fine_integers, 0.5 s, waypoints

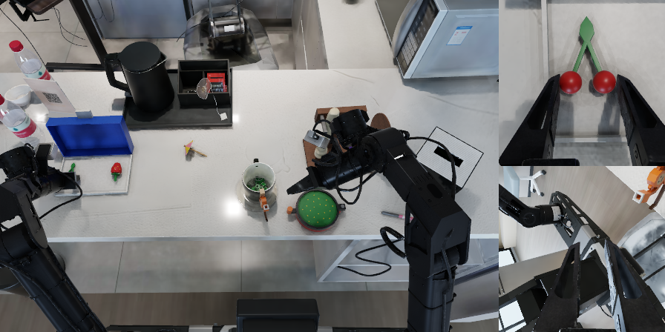R 324 -65 220, -16 79 -59, 33 -52 -79, 20. L 449 549 26, 57 3 -82, 5 -100 1, 43. Camera 2 28 918, 48 1 -88, 1 -100 0
32400,-6475,21984,-21474,-4616,-159,2005,44923,54914,2641,-29851,-845,-9449,4334

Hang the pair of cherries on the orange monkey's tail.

32236,-3157,19877,-21480,-4753,303,1934,46413,51196,7008,-30049,1929,-9838,4092
